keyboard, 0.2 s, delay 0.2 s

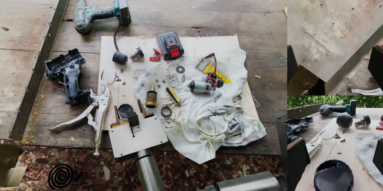R -38 532 193, -30 19 93, 95 3 30, 66. L -472 435 216, -1 96 28, 74 -18 64, 72. Camera 599, 1 91 40, 100 -2 0

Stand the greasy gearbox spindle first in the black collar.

R> f1 x1
